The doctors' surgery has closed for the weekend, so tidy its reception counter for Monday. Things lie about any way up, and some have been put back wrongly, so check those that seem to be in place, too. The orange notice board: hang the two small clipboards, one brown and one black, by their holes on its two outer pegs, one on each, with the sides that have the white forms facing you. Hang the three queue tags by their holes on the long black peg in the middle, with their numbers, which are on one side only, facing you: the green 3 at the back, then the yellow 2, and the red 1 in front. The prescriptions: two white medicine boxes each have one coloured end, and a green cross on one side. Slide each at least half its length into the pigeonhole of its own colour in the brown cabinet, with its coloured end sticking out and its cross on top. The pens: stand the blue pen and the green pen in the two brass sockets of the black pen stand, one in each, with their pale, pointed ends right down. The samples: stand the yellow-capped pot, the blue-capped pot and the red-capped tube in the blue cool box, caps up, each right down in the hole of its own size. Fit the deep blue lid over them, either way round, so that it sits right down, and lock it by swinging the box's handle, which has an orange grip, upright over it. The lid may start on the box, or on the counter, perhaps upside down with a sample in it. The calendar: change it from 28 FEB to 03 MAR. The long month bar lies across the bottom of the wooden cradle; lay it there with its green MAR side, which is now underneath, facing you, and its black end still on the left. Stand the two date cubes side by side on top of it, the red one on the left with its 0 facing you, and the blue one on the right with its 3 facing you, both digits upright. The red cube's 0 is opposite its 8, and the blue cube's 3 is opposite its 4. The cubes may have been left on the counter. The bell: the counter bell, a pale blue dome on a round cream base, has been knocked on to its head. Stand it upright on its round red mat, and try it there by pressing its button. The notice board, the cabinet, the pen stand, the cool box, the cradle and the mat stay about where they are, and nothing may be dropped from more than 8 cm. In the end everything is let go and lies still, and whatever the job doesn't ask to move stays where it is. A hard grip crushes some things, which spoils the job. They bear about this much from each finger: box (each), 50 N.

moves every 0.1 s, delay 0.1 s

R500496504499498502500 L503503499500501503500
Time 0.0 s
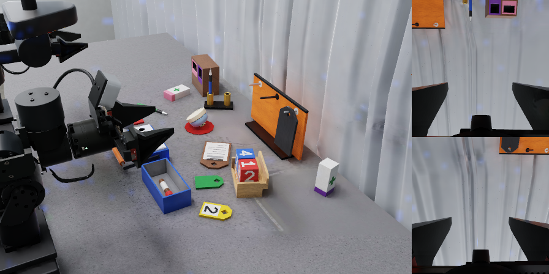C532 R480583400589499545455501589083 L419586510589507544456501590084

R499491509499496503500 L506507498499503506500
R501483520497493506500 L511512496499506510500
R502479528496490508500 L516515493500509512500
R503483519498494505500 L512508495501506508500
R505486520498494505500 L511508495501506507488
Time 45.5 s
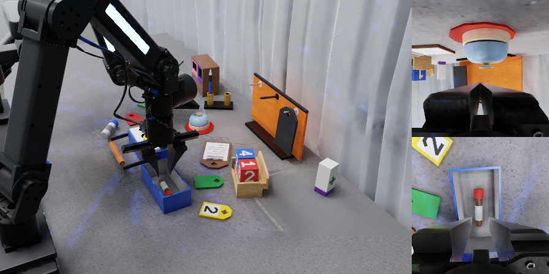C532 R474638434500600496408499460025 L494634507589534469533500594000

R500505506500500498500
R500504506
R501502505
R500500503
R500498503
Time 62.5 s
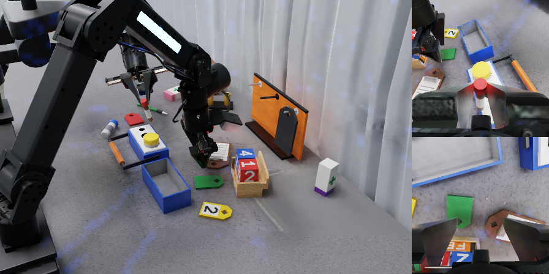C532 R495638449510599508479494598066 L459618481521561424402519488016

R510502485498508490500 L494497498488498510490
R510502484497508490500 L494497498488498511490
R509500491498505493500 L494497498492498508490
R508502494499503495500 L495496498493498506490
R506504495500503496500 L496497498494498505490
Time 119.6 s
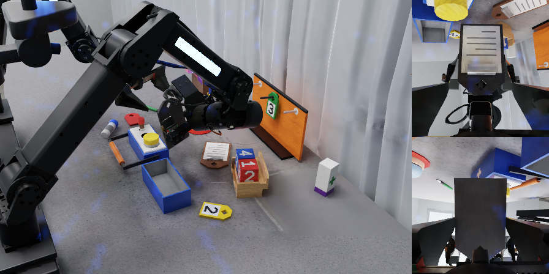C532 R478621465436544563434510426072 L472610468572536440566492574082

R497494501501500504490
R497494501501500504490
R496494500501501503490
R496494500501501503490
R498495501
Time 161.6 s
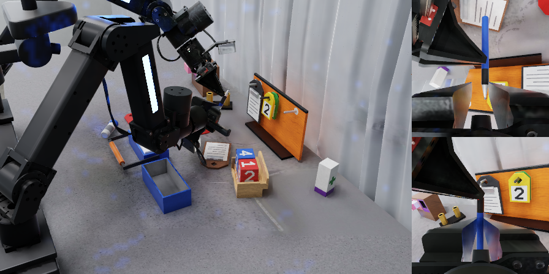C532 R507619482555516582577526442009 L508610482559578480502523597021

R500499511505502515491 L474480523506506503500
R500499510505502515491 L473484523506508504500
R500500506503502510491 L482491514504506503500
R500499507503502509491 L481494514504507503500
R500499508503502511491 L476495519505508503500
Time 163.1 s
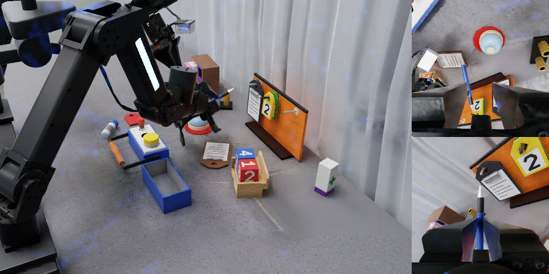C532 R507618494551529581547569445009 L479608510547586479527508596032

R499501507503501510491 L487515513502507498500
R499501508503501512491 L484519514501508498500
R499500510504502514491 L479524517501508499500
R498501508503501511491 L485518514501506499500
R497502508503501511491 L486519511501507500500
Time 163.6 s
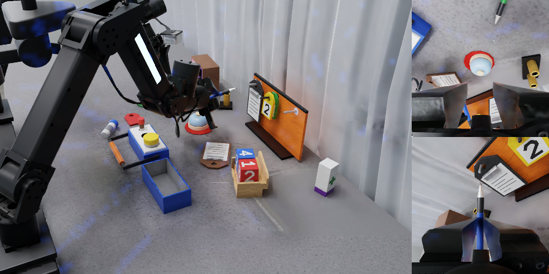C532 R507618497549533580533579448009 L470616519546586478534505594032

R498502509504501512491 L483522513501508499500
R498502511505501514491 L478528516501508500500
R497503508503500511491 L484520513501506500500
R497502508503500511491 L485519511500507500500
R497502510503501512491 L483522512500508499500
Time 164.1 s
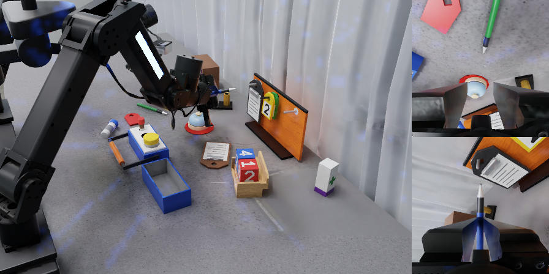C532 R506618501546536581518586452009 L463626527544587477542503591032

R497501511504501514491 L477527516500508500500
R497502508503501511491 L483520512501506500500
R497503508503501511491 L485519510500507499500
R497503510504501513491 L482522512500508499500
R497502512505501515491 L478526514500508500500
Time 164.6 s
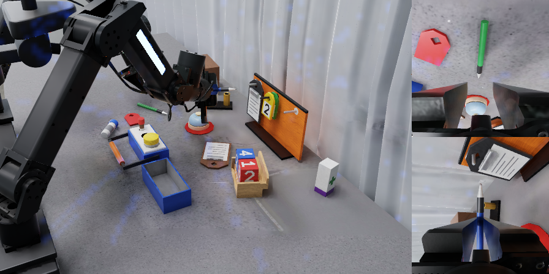C532 R506618505542539582502590456009 L455635534543587475550501587032

R497502514506501518491 L482520511500506500500
R497502515506502520491 L487515506500506499500
R496502516507502522491 L494507500499504499500
R495502516507502523491 L498503497498503499500
R495502517507502523491 L499501495
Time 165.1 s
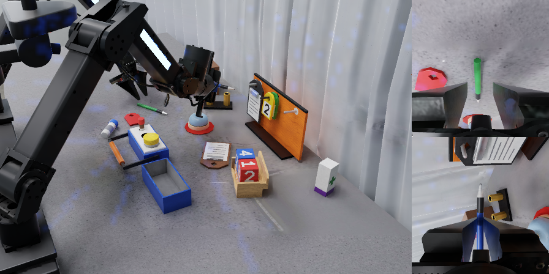C532 R506617511535541584476591466009 L449642540541587474556499583032

R495502517506503523491 L499501496
R495502516506503523491 L498501496
R495503516507502523491 L498501495
R496502516507502523491 L498501496
R496502516507502523491 L498502497
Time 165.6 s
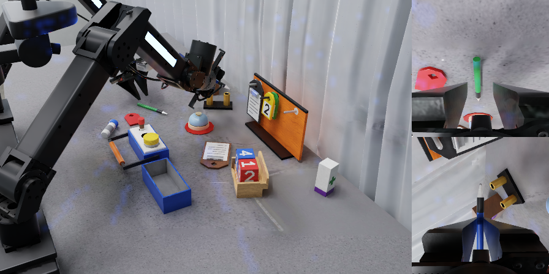C532 R505617519526541587446581478009 L449642540542587472556499583032

R496501516507503523491 L499501498
R496502516507502523491
R496502516506502523491
R495501516506502523491
R496501516506503523491
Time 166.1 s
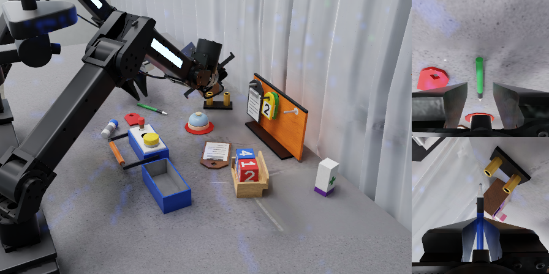C532 R505617526518538591421561489009 L449643539541587471557500582032

R495502516507502523491
R495502515507502523491
R496501515507502523491
R496500516507502522491
R496501517506502522491
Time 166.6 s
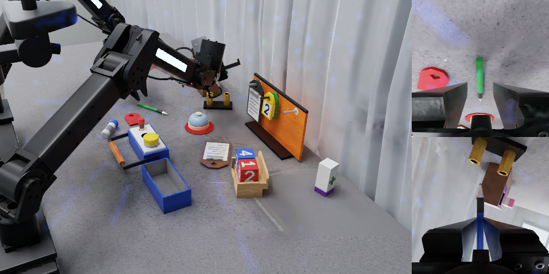C532 R504617534511532594405532500009 L449643539541587471557500582032

R496502516506502522491
R496502513505502520491
R497502508503501514491
R497501506502500509491
R498501505502500507491
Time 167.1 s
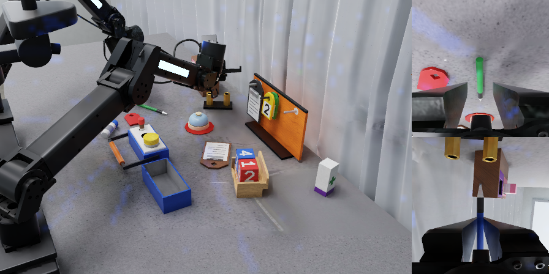C532 R503617539507527596400506506009 L449643539541587471557500582032

R497505503501500505491
R496509502
R497508502
R498508502
R499507501
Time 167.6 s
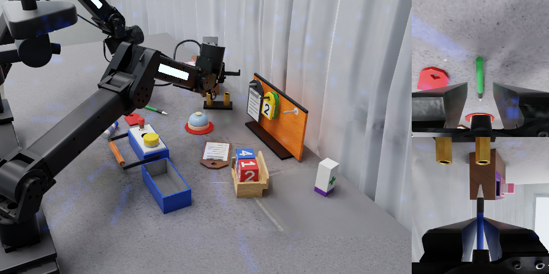C532 R502619541506527596400500506009 L449643539541587471557500582032

R499503501
hold
R499502501
R499502501
hold
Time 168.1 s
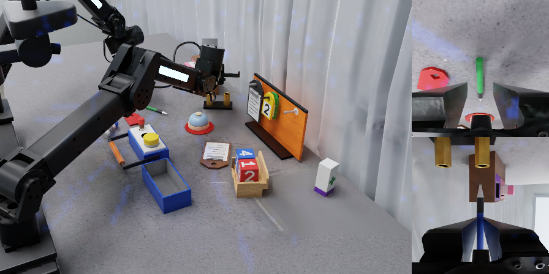C532 R502620541506526596400500506009 L449643539541587471557500582032

hold
hold
hold
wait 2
R499500499502500500491
R498501498504500500491
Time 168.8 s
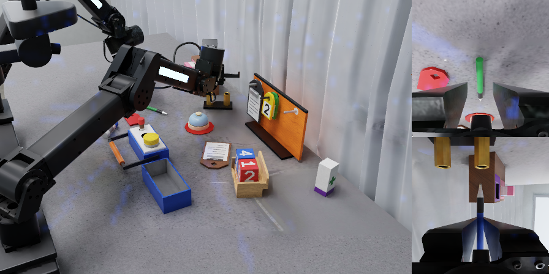C532 R502620541506526596400501506009 L449643539541587471557500582032

R498502498503500500491
R499497500503500499491
R500496500
R500500500
R500504500
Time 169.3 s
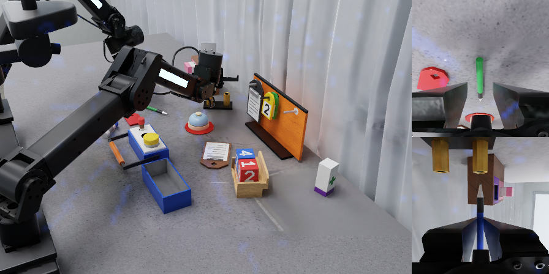C532 R501622540506522597400501506009 L449643539541587471557500582032

R500506500
R500507500
R500507500
R500506500
R500506500
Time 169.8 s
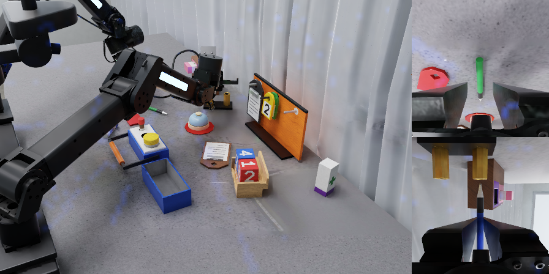C532 R501624540506522597400501506009 L449643539541587471557500582032

R500507500
R500507500
R500506500
R501506500
R501507500
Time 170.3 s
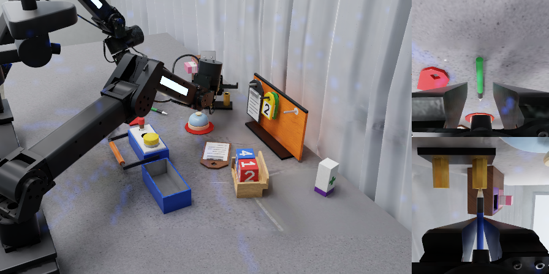C532 R501628541506522597400501506009 L449643539541587471557500582032

R500507500
R500507499
R501506499
R501505500
R500508500
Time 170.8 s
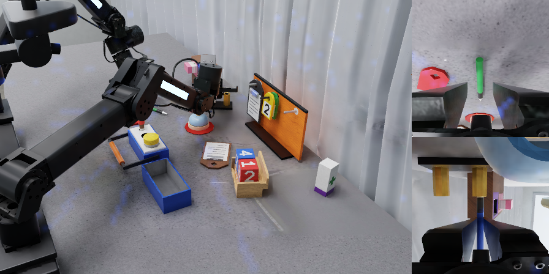C532 R501630541506522597400501506009 L449643539541587471557500582032

R500509500
R500509499
R500509499
R500508498
R500508498
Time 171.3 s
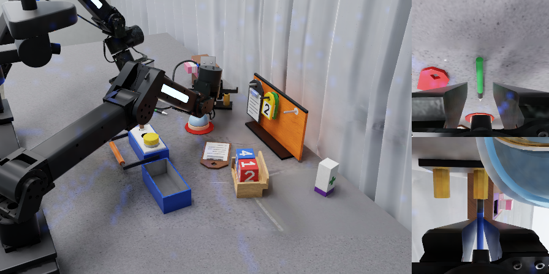C532 R501631541506520598400502505009 L449643539541587471557500582032

R500508498
R500508498
R500508498
R500508498
R500508498
R501504499
R501497501
R501495501
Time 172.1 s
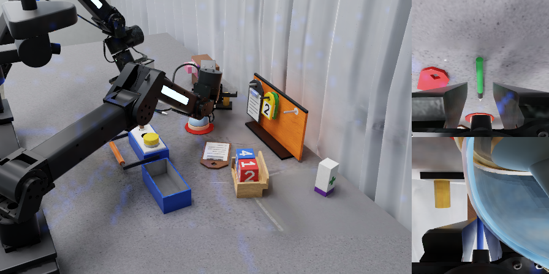C532 R501634540506523597400500506009 L449643539541587471557500582032

R501495501
R501496501
R501496501
R501497500
hold
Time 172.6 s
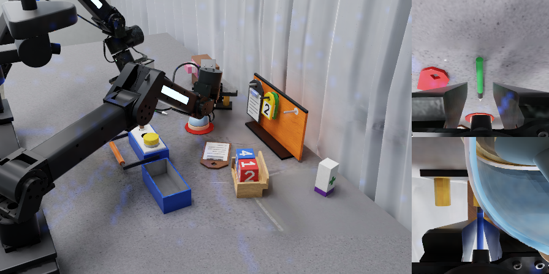C532 R501634541506523597400501506009 L449643539541587471557500582032

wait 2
L501503499
L502505498
L503507498
L504508498
L504507498501499500500
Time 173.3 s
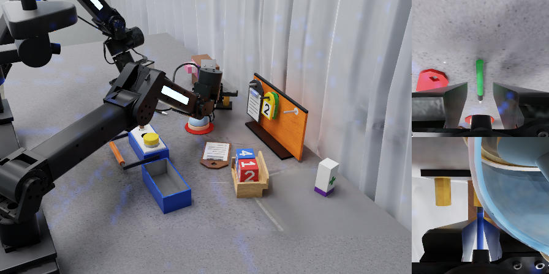C532 R501634540506522597400501506009 L449644539541587471557500582032

L504507498
L504507499
L504508499
L503509499
L503508500
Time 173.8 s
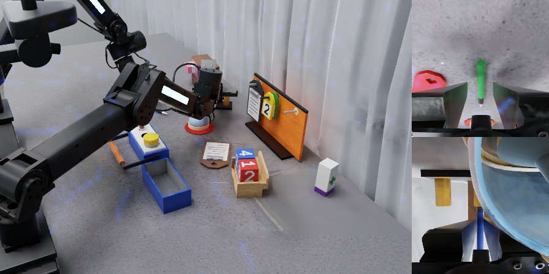C532 R501634540506522597400501506009 L451647537541586471556501583032

L502506501
L501504502
L501503502
L501503502
L500503502
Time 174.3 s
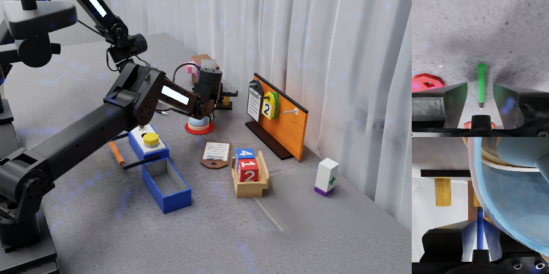C532 R501634540506522597400501506009 L451649537541586471556501583032

L500504502
L500503502
L500502502
L500502502
L500502502
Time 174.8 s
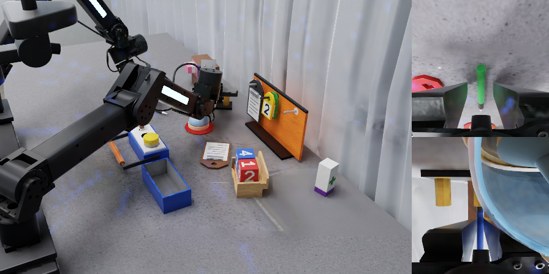C532 R501634540506522597400501506009 L451649537541586471556501583032

hold
hold
hold
R499500500500500500519 L500500501
R499500500500500500519
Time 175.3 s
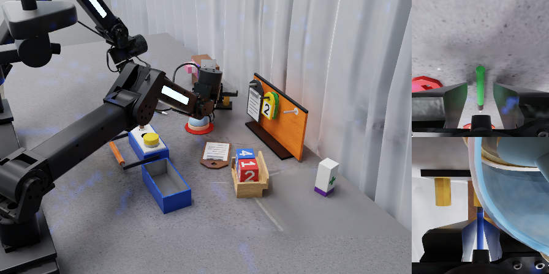C532 R501634540506522597400501506011 L451650537541587472556500583032

R500499500500500500515 L500500500500500500467
R500500499 L500501500500500500467
R499498492 L500500501500500500480
R500497485 L500501501501500501491
R502492475502501501500 L500501500500500501491
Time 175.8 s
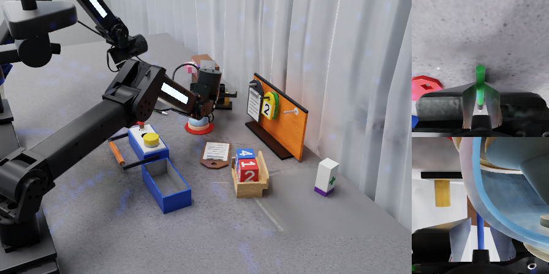C532 R500634538506523597400500506027 L452650537541587472556500583009

R504489468502503502500 L499501500500500501491
R506489464502506504500 L499497500
R507488464503508505500 L499494500
R506491471503507505500 L499493500
R507492470502508505500 L500486500
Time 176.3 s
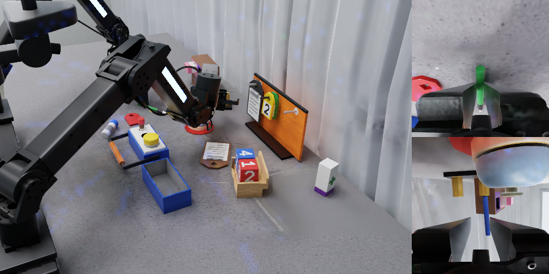C532 R502630523511522597401494513027 L451649537541587473556500583009

R507492466502509506500 L502479499500501499491
R508491463502509507500 L504474499
R509490463502509507500 L506472499503503498491
R509491462502510507500 L508470498505506499491
R508491462502510507500 L510468498507507499491
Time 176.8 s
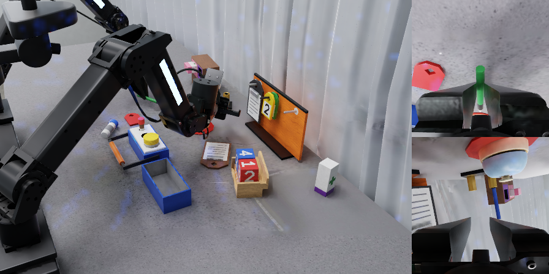C532 R504627506521522595404484525027 L452641538540588475557497582009

R505494476502507504500 L507477498504505499491
R505493476502506504500 L508477498505506499491
R505494469501507505500 L510473499508508499491
R508492462502509507500 L514466499510510498491
R507493474502507504500 L510475498506508498491
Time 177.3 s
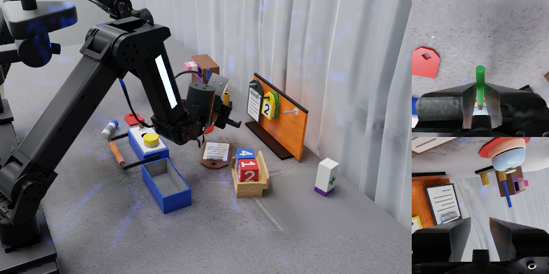C532 R506624491530523593410474535027 L457630539538591482565488575009

R505494475501507504500 L507478498506507499491
R504494469501507506500 L508475498508508500491
R507492462502509507500 L513467499510510499491
R506494474501507504500 L510476498507507499491
R505494475501506504500 L507481498506507500491
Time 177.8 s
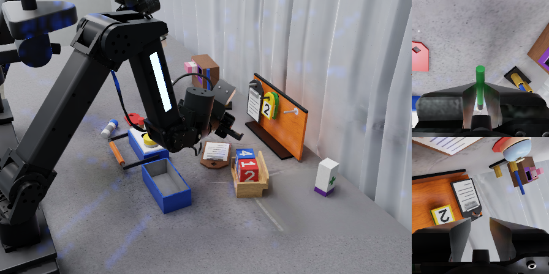C532 R509621477539524589418466545027 L462619539537592490573477565009

R504494469501507506500 L509481498508508500491
R507493461502509507500 L513477498510510499491
R505494475501506504500 L509483498507507499491
R504495476501506504500 L509485499507506500491
R503495469501507506500 L511486499509507501491
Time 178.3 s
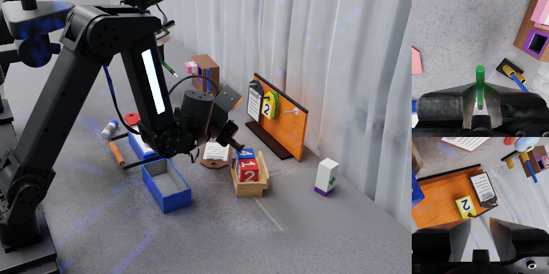C532 R511618464546526585426459553027 L466612539536593498579471553009

R506494461501509508500 L514486498510509501491
R504496474501506505500 L509492498507507500491
R502497475501505506500 L508494499507507501491
R501497469501506507500 L511492500509507501491
R505494461501509507500 L516490499510509501491
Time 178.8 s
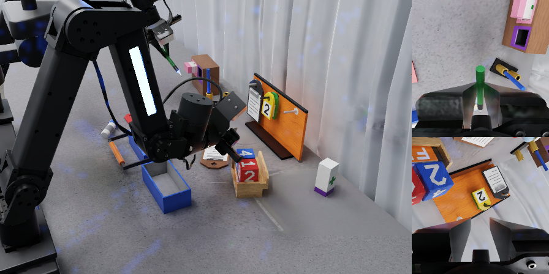C532 R513615450553528580436452560027 L471608539534594508585466541009

R503498475500506505500 L511493498507507500491
R501498475500505506500 L509494499507506501491
R501497469501506507500 L512493500509507501491
R505495461501509508500 L515491499511509501491
R502499475500506506500 L511494499507507500491
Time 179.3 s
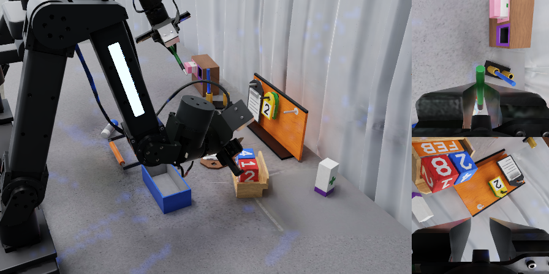C532 R516612434560532574448446566027 L476605540533592519589463526009

R501499475500505506500 L511493500507506500491
R501498469501506507500 L514492501509507500491
R504495461501508508500 L516490500511509501491
R501498476500505506500 L512493499507507500491
R500499476500505506500 L511493500508507500491
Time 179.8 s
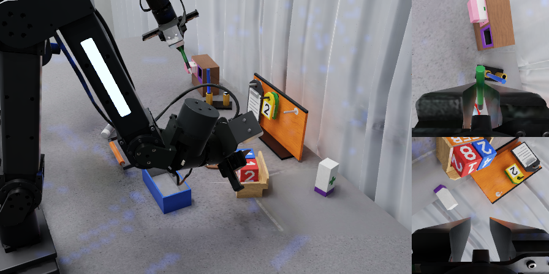C532 R518609420565536567461441570027 L482602540534590528592462511009

R500498470501506507500 L514492501511508501491
R502496464501508507500 L517490500512508501491
R500498473501506506500 L520489499513510501491
R499499480501504505500 L522487501516512501491
R499500489501502503500 L524486502518513502491
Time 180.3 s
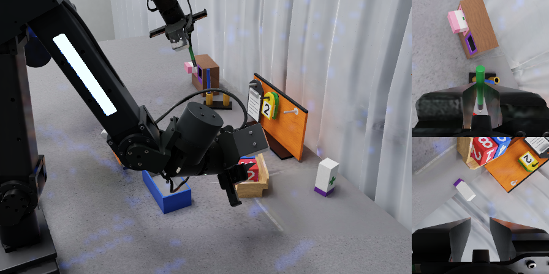C532 R519607407568541561473437573027 L488599540536585539593464493009

R499500496 L525486501518513502491
R499499501 L525488502518513502491
L525489502519513502491
L526496502520512502491
L527502502520512503491
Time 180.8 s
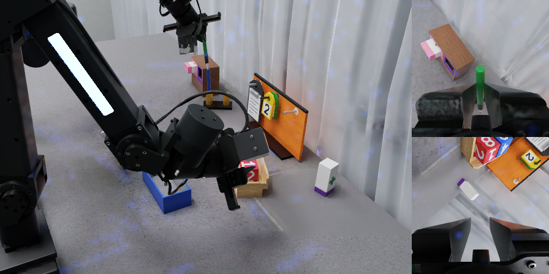C532 R519607405568542560475436573027 L499596541542573554590473466009

L528513502520510503491
L527521502519509504491
L520515501514506502491
L516513501511504502491
L514511502511503501491
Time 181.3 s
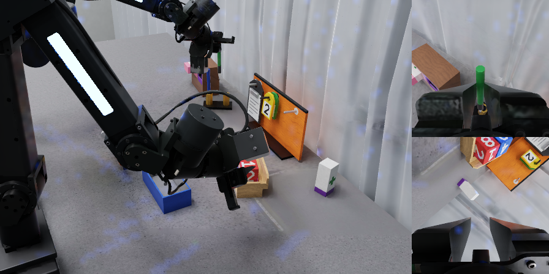C532 R519607405568542560475436573027 L510604541546560565585489449009

L513513501510503501491
L511511500509503501491
L508504501505502501491
L506504501505502501491
L506504500504502501491
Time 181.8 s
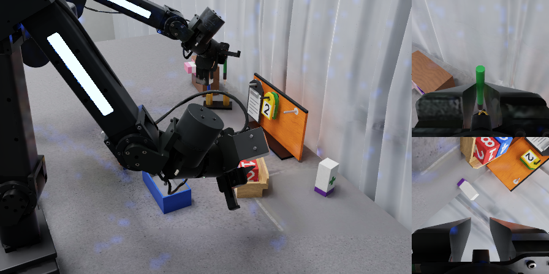C532 R519607405568542560475436573027 L514610541548553570584498445009

L505504500504501500491
L503505498
L503503498
L502504499
L501505498
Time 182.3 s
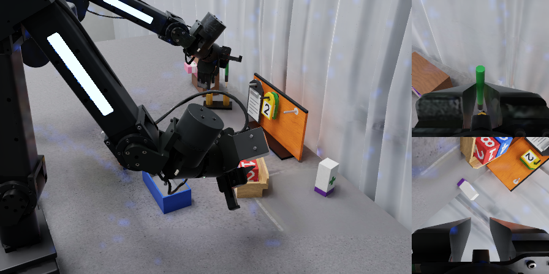C532 R519607405568542560475436573027 L515612541548551572583500444009

L501505498
L502503499
L501502499
L501500500
L501498500
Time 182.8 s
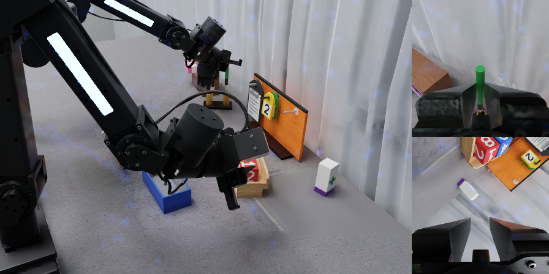C532 R519607405568542560475436572027 L515614541548551572583500444009

L501498500
L501498500
L501498500
L501499499
L500500497
L500501497
L500502498
L500503500
L500504500
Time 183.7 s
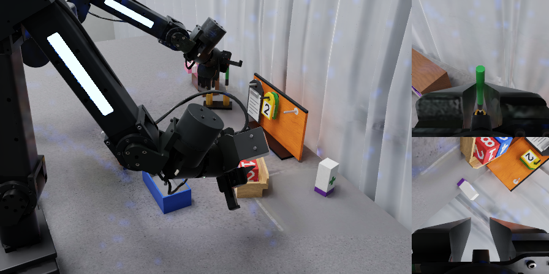C532 R519607405568542560475436572027 L516614540548550572583500444009

L499507500
L499510500
L500509500
L500509500
L499509500
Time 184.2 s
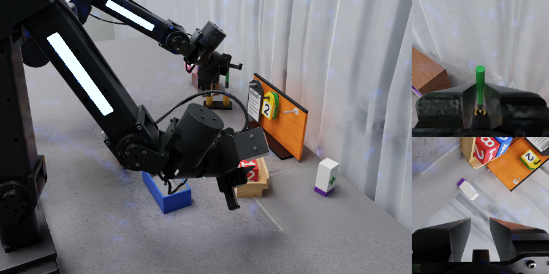C532 R519607405568542560475436573027 L516617540548550572583500444009

L499508500
L499508500
L500508500
L500508500
L499509500
